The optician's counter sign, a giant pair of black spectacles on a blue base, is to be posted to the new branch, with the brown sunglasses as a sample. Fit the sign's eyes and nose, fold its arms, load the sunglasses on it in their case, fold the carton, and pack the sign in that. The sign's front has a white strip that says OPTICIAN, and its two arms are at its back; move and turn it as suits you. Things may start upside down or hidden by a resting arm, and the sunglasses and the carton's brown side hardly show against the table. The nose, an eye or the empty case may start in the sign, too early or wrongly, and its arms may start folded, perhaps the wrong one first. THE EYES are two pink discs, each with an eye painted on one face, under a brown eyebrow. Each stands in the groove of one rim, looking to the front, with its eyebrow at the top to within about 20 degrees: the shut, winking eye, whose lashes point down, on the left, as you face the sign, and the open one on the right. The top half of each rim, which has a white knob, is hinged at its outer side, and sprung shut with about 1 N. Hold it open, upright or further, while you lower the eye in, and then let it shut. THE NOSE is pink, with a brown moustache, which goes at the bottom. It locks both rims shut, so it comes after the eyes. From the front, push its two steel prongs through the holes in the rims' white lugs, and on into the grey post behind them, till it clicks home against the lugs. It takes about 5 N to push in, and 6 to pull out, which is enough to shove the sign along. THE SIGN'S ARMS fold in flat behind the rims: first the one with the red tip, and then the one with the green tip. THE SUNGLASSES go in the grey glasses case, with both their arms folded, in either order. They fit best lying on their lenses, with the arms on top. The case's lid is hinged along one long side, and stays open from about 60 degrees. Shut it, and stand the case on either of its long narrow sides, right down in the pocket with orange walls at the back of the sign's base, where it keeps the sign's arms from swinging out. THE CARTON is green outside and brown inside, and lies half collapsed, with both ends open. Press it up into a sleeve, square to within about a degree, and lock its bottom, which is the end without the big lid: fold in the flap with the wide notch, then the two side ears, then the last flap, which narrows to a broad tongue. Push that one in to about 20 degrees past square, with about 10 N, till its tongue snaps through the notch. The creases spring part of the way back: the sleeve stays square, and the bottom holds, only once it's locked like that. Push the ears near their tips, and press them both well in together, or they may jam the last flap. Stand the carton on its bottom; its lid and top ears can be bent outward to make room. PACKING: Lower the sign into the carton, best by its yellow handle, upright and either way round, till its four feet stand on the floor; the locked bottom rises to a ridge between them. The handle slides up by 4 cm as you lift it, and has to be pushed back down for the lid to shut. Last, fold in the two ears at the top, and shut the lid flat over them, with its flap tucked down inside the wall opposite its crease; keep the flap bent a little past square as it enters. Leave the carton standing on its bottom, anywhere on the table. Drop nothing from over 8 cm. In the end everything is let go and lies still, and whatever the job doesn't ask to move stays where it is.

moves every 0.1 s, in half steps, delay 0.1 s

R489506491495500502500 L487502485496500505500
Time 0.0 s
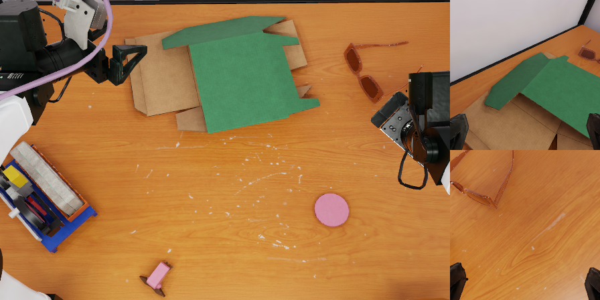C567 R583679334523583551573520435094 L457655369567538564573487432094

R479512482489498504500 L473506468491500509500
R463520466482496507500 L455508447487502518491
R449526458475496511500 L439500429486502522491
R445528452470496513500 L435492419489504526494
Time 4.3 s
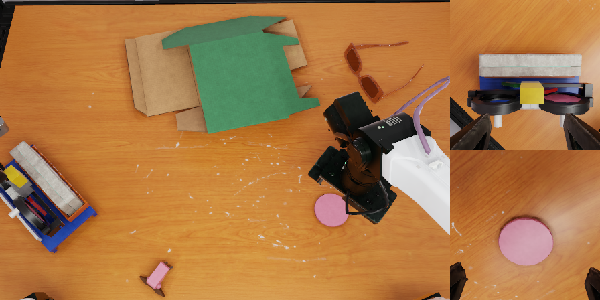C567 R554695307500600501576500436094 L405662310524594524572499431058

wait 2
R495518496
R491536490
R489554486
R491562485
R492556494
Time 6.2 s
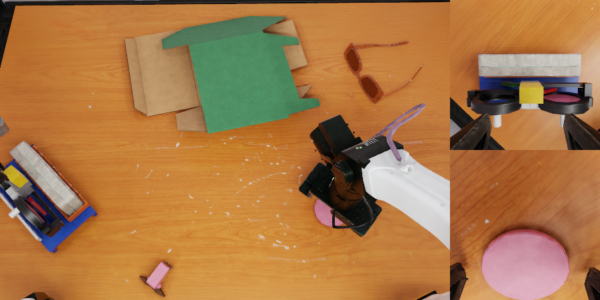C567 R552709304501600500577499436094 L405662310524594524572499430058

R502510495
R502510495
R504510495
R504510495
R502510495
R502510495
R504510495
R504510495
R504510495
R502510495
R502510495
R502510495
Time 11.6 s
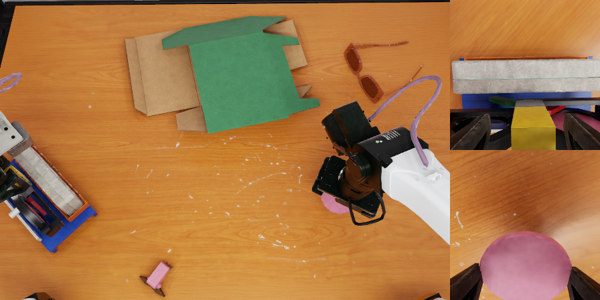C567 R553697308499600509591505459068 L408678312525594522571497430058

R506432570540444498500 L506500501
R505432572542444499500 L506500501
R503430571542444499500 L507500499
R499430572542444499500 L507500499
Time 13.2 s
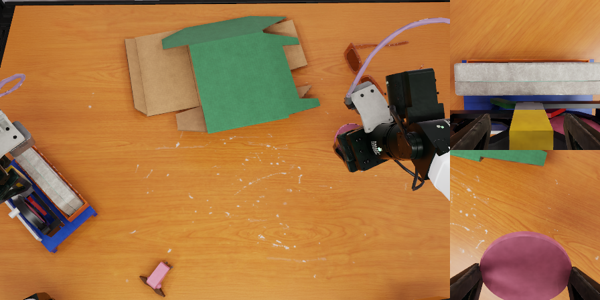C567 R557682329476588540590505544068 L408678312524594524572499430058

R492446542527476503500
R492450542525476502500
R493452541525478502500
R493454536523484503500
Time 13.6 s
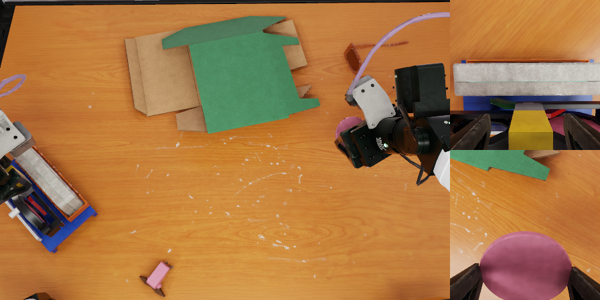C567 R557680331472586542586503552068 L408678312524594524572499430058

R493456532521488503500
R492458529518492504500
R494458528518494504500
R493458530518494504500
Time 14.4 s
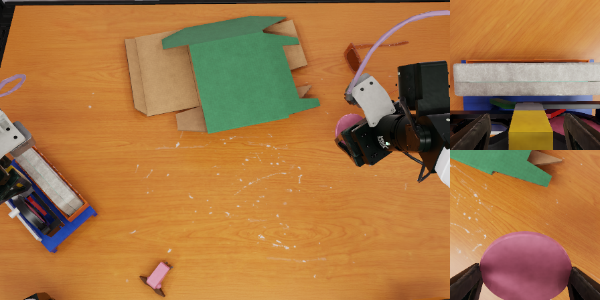C567 R557679332470585542583502555068 L408678312524594524572499430058

R494460528515496505500
R494460528516496503500
R494460528516496503500
R494460528516496503500
R500500500500500500500
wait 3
L500500500500500500460
L500500500500500500460
L500500500500500500460
L499500502500500500474
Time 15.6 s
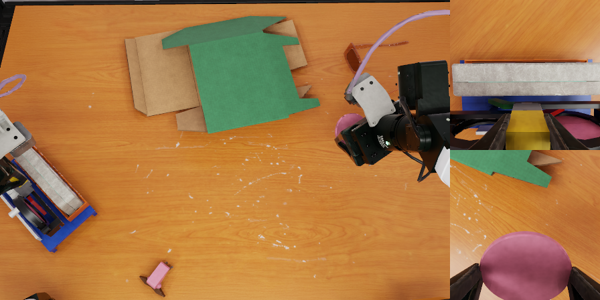C567 R557679332470585542583502556068 L409678312525594524572499430026

L499500502500500500474
L499500502500500500475
L511482505500506500490
L525464509500514500490
L554464517500528500490
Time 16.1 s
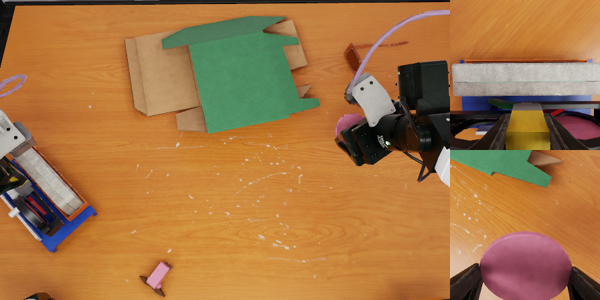C567 R557679332470585542583502556068 L409678312525594523571499430026

L576468525500540500490
L565484520499534497490
L569492517499536497490
L570494516499538497490
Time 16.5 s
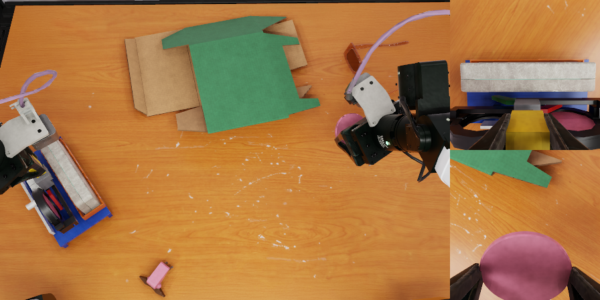C567 R557679332470585542583502556068 L419674315527594520559500419026

L563492515501536498490
L577492514499542497490
L580492511499540497490
L576492512499538497490
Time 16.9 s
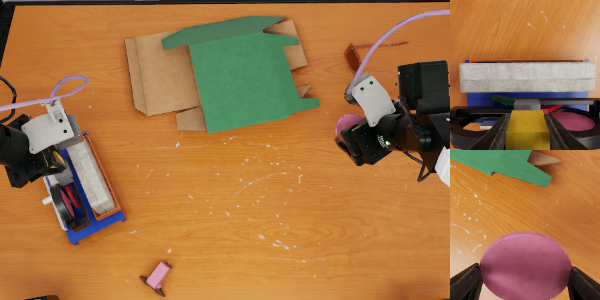C567 R557679332470585542583502556068 L427674316529594515547500412026

L583492506499540497490
L584492502499538497490
L581492499499536497490
L588494495500536496490
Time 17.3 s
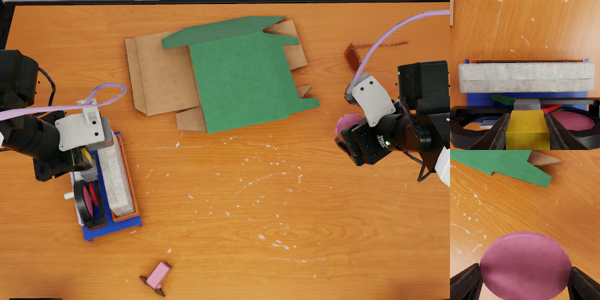C567 R557679332470585542583502556068 L441674317531595509527500404026

L588494493500534496490
L581494494500530496490
L588492493500530496490
L589492491500528496490
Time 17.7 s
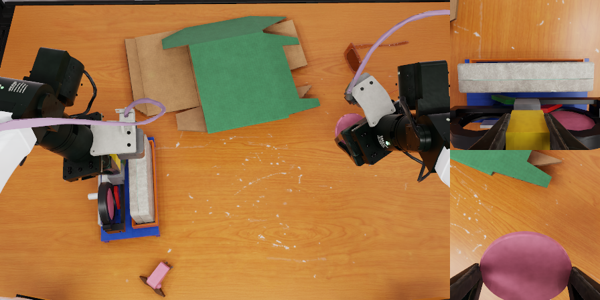C567 R557679332470585542583502556068 L452674315532595503511500401026

L585492492500526496490
L590492490500526496490
L590492490500524496490
L587492491498522495490
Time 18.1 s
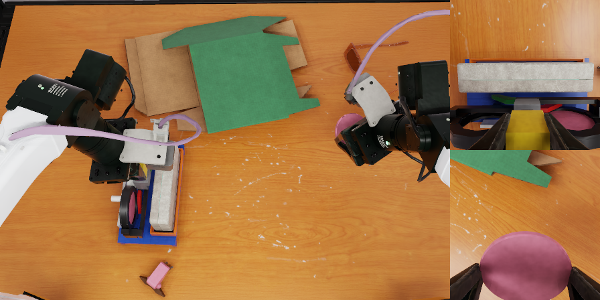C567 R557679332470585542583502556068 L466674312532595498494500400026

L591492488498522495490
L592492484498520495490
L588492484498518495490
L592492480498520495490
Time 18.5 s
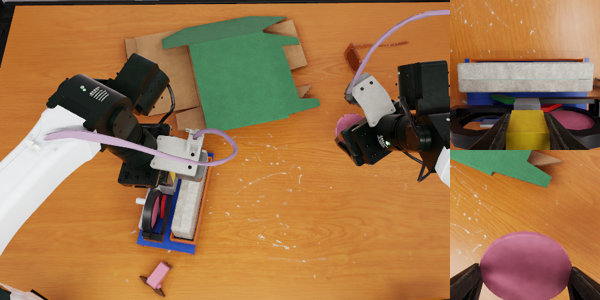C567 R557679332470585542583502556068 L478674309531595494481500402026

L592492480498520495490
L587492482498518495490
L591492477498520495490
L594492476498520495490
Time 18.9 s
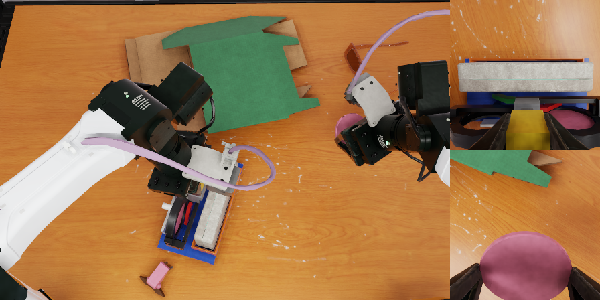C567 R557679332470585542583502556068 L490674305530595490470500404026

L589492476498518495490
L593492473498520495490
L593492473496520494490
L587492475496518494490
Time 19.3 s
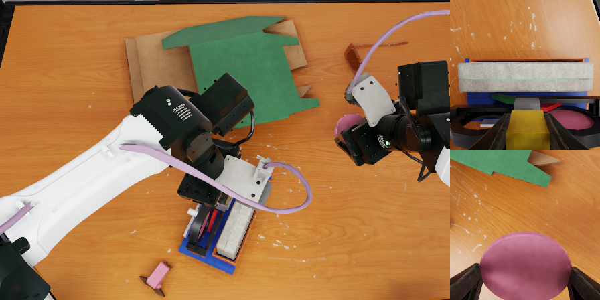C567 R557679332470585542583502556068 L502674301529595487460500408026

L591492472496518494490
L587492471496518494490
L583492471496518494490
L567494477496514494490
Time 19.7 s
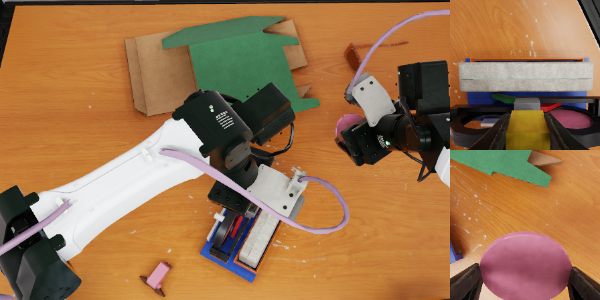C567 R557679332470585542583502556068 L514674297527595485452500413026

L556494481496512494490
L549492484496510494490
L549492484496510494490
L544494484496508494490
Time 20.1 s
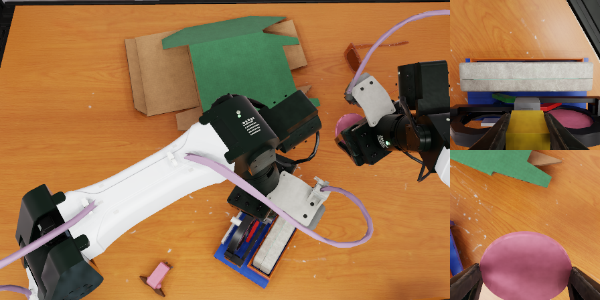C567 R557679332470585542583502556068 L521673295526595483447500415026

L533502489496506494490
L526508492496504494490
L520510494496502494490
L519516496496502494490
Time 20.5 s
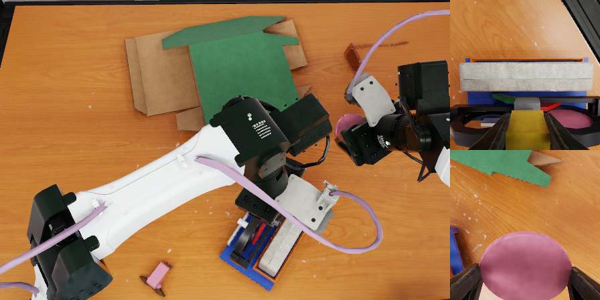C567 R557679332470585542583502556068 L523673294526595483445500416026

L519522496496502494490
L519520496496502494490
L519514496496502494490
L518506495496502494490
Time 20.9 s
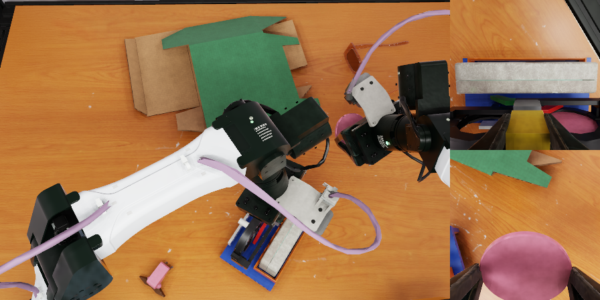C567 R557679332470585542583502556068 L523676294526595483445500416026

L518504495496502494490
L518504495496502494490
L518504495496502494490
L518504495496502494490
L518504495496502494490
L516504494496502494490
L516504494496502494490
L515504496496502494490
L515502496496502494490
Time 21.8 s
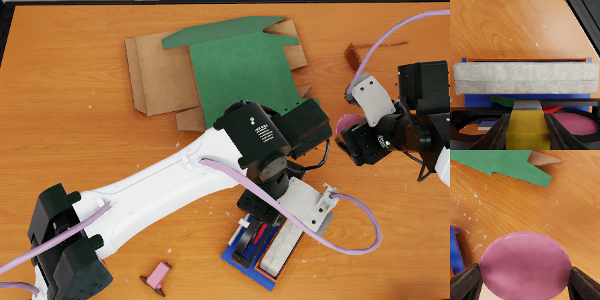C567 R557679332470585542583502556068 L524676294526595483445500416026

L513502495496502494490
L513500495496502494490
L513500495496504494490
L513500495496504494490
L513500495496504494490
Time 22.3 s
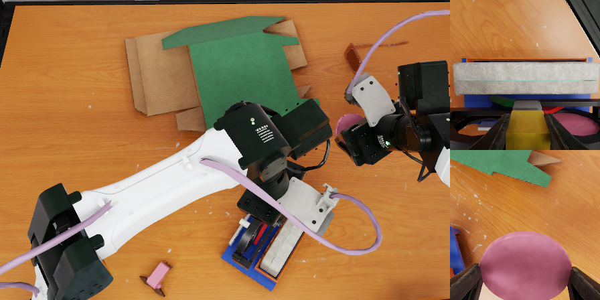C567 R557679332470585542583502556068 L524677294526595483445500416026

L513500495496504494490
L513500495496504494490
L513500495496504494490
L513498495496502494490
L511496496496502494490
L509494495
L507494494
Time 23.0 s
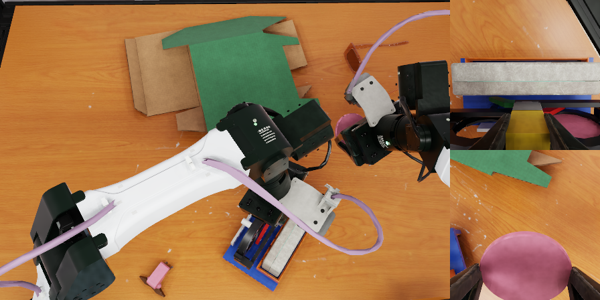C567 R557679332470585542583502556068 L524677294526595483445500416026

L507492494
L507494494
L507492494
L507494494
L507494494
L507494494
L507494494
L507494494497502497524
L506494496497502497524
L504494495497502497523
L486500507504500506500
L476504514508496512500
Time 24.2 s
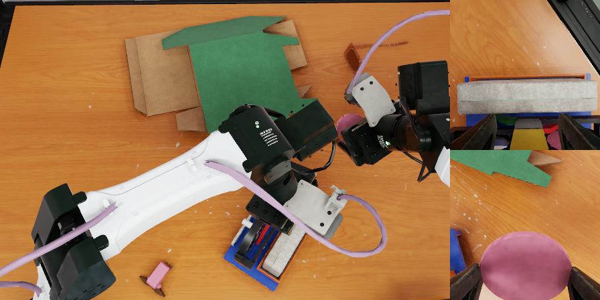C567 R557679332470585542583502556068 L529676291533592477443500418049

L471506516509496515500
L469508517508496517500
L467508516508496517500
L467508516508496517500
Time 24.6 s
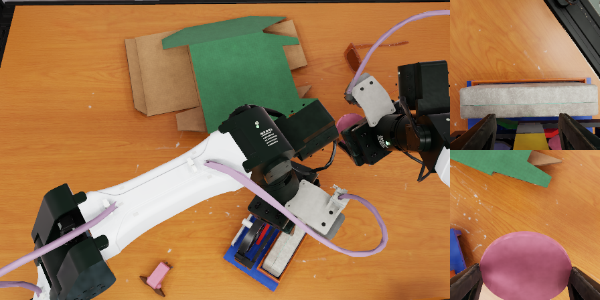C567 R557679332470585542583502556068 L530676291535591477443501418049

L466508518510496517500
L466508518510496517500
L459486523511496516500
L451464526511496514500
L437438533510492513500
L423422536508488512500
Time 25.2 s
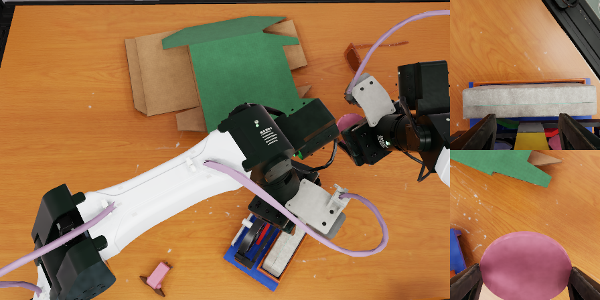C567 R557679332470585542583502556068 L530673291536590477443502418049

L419432534505488513500
L407456533494478513500
L398472527486470511500
L390484526478462510500
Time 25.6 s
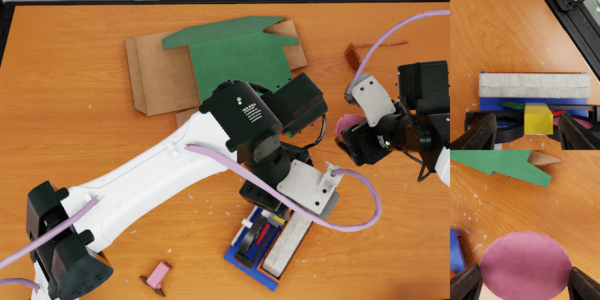C567 R557679332470585542583502556068 L527667295538589477446501416049

L389490528472456509500
L398494527471452507500
L405500526469452506500
L407502522469452506500
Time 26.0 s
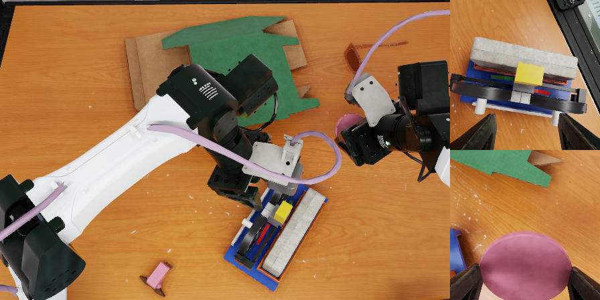C567 R557679332470585542583502556068 L514667299544584469463486408049

L409498523468450503500
L411498522468450503500
L412498520467452505500
R479496497501496503500 L413498518465452504500
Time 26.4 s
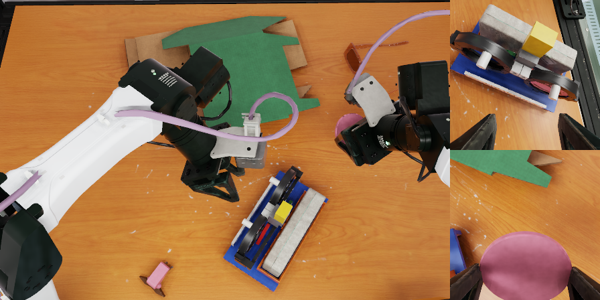C567 R557679332470585542583502556068 L504670304554577466484469406049

R458492497505492504500 L414500517464452506500
R433486494508488508500 L418502512466458507500
R409480493510486511500 L426498509471462507500
R401472496514486513500 L432498505473466508500
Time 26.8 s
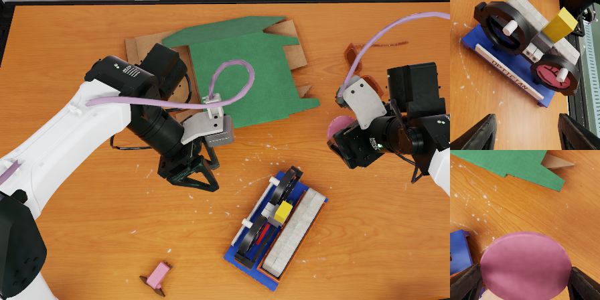C567 R552679331467585541580503560068 L495671308564568466502454411049

R431474502512492512500 L445496495481476509500
R433474503512494512500 L445496495480476511500
R430474504512494512500 L443496496478474510500
R409470499514488513500 L433500499474470510500
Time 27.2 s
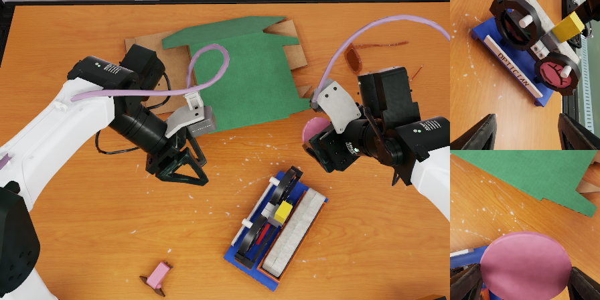C567 R540677329460582542576504565068 L491672310570563467510445417049

R427474503511492509500 L440500497480476511500
R431476507513494510500 L443500495478476510500
R430478510512494512500 L444500493475476511500
R411478509514490513500 L437502494472472509500
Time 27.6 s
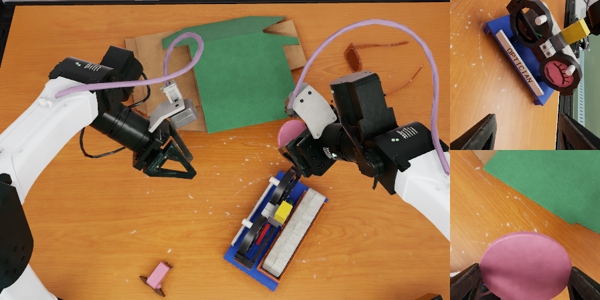C567 R529675327454579541570504571068 L485673313575559470518437424049

R398486507514488513500 L430504500469468510500
R397494509514490513500 L431506498467468510500
R400496515516490514500 L435506493465470509500
R401500515518492514500 L438506492465470509500
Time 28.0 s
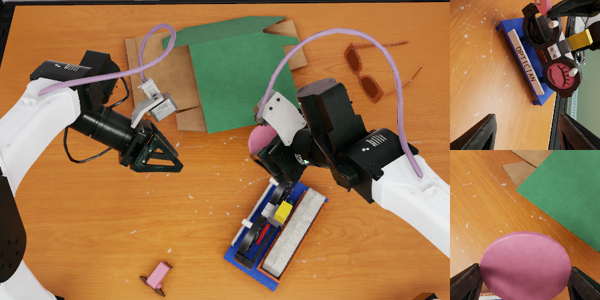C567 R515675325446575539563505577068 L479674316581554475526430434049

R401508515517490516500 L438508492464470508500
R401512515515490515500 L438510492461470509500
R401520511515490515500 L440512493459470508500
R401522511515490515500 L440514491457472507500
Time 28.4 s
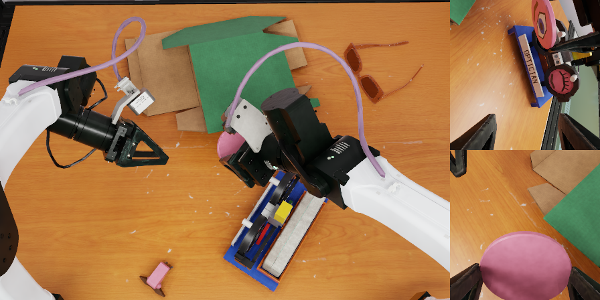C567 R501678324439570538556504583068 L472674319585549482533423445049

R398520507517490516500 L442518488456472507500
R427508511514496513500 L453518482459480508500
R427508511513496515500 L454518480459480508500
R426504513513494515500 L456516481459480508500
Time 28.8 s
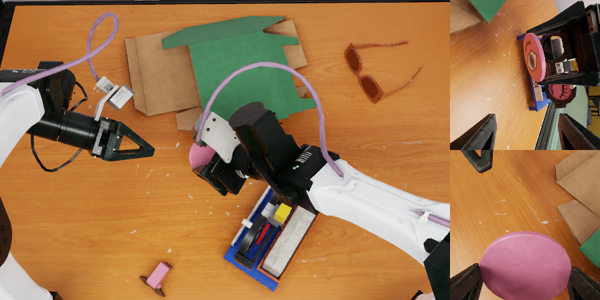C567 R489684322434566535550503587068 L466675322589545489536417457049

R418508512515492515500 L452518481457478507500
R422508509513492515500 L453518482457478507500
R426492513515494515500 L453518482456478507496
R435476519515496515500 L456518481456480505500
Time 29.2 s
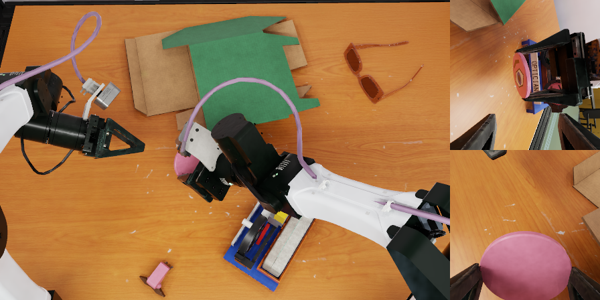C567 R481690321431565533545502589068 L462676324590542494538413468049

R439470519515498515500 L456518481458480506500
R445472520513498515500 L460518478458482506500
R453476517511500514500 L467516476460486506500
R462476516510500511500 L469514475463488505500
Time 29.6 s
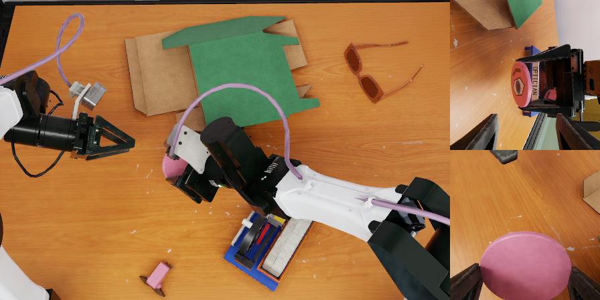C567 R476691321428561533543501590068 L457677326592540499539410479046

R469472517510502511500 L469514475464488506500
R472470518509502510500 L469514475464488506500
R473470516509502510500 L472512474464488506500
R475472517508502508500 L477512472466492507500
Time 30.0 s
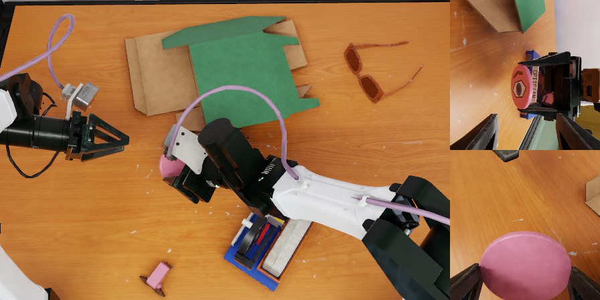C567 R475691321428560533542501591068 L455678327592539502539409485046

R475474517508502508500 L482512472471496507500
R475474517508502508500 L484512471473498508500
R476476515508502508500 L485512469474498508500
R478478514508502508500 L485510469474498508500
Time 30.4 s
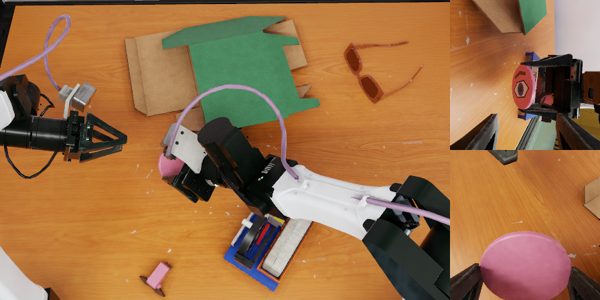C567 R474690322427560533542501591068 L454678327592538503538408490046

R478478514508502508500 L485510469476498509500
R478478514508502508500 L484510471476498509500
R478478514508502508500 L484510471476500509500
R478478514508502508500 L484508471478500510500
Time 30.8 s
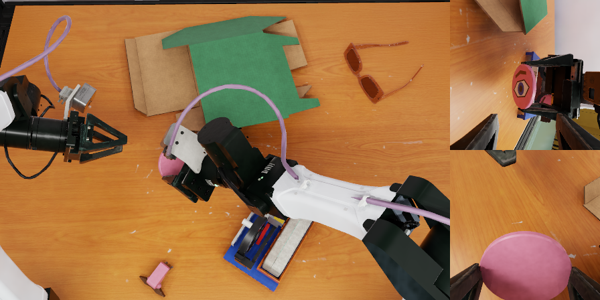C567 R474690322427560534542501591068 L454678327593538503538408491046

R479480513506502507500 L484508471478500510500
R483484510504502506500 L484508471478500510500
R491490505 L484508471478500510500
R497496503 L484508471478500510500
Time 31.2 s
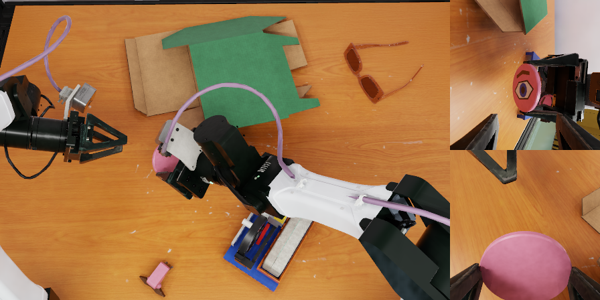C567 R472688323425557535542500591068 L454678327593538503538408491046

L486508472479500508500
L490510474481502509500
L494508478485502509500
L497508481488504508500
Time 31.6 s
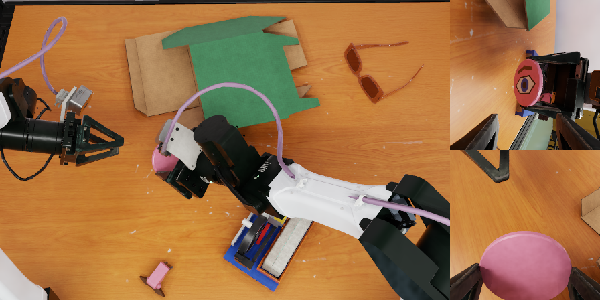C567 R472688323425556535542500591068 L452678326592538503538408496046

L497508481490502507500
L497508483490502507500
L497508483490502507500
L497506483490504507500
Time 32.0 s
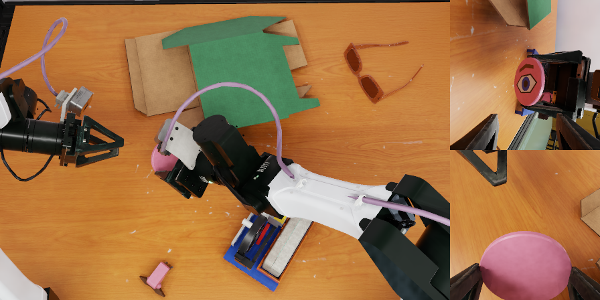C567 R471688323425556535543500590068 L452678325592539502539408497046

L497506483490504507500
L497506483490504507500
L498506486492504508500
L498506486492504508500
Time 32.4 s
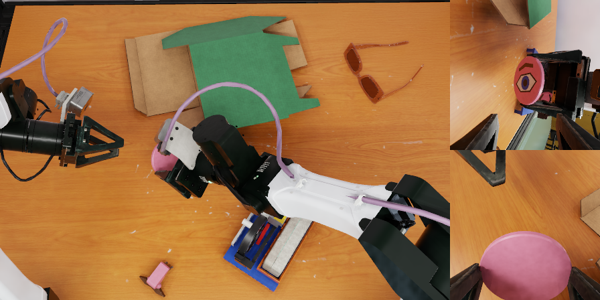C567 R471688323425556536543500590068 L452678325592539502539408498046

L497506488495502507500
L498504490496502505500
L498504490496502505500
L498504490496502505500
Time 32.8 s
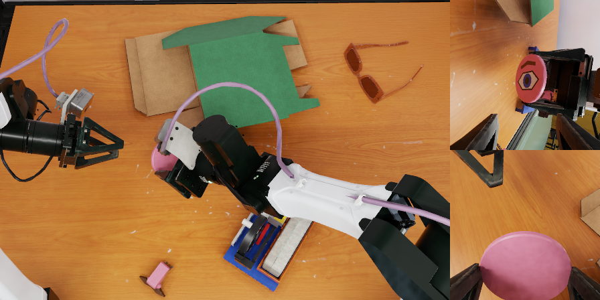C567 R471688323425556536543500590068 L452679325592540501540408498046

L498504490496502505500
L498502490496502505500
L498502490496502505500
L500502491
L499502493
L499500493
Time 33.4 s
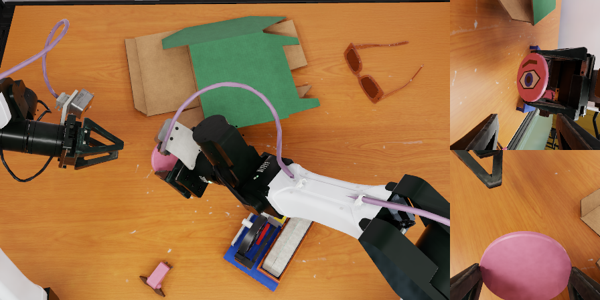C567 R471688323425556536543500590068 L452679324591541500541409499046

L499500493
L499500493
L499500493
L499500493
L500500496
L500498496
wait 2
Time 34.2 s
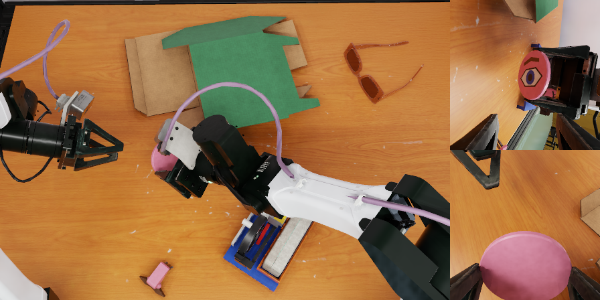C567 R471688323425556536543500590068 L452679324591541500541409500046

R500502500
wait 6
R502502496501494494500 L493490495507500503500
R503506493503488488500 L484482491515500506500
R508510486504478476500 L469468482527500512500
R513520480505468465500 L458458472538500517500
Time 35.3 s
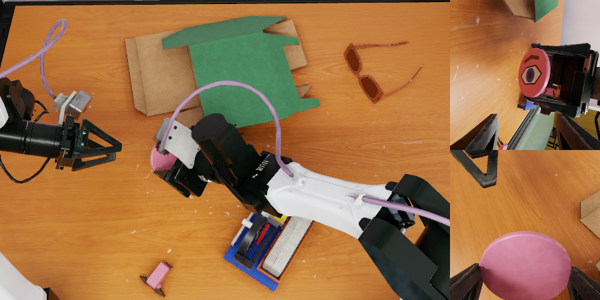C567 R471687324426557535542498591068 L451678323590543501543410498046

R519530471503460458500 L451454467548502521500
R524538467501456452500 L450454465550504524500
R530546461499454447500 L450456465550506524500
R535548461499454447500 L450460465548508526500
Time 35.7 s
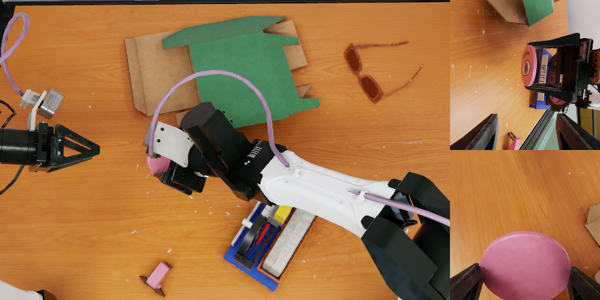C567 R470686323429564529529489595068 L444670319586549512551416482046

R536546457499452447500 L458470471539508520500
R541546452497452446500 L469478475532508516500
R539544452497452446500 L482492486521508512500
R541542448497452446500 L492500492512508507500
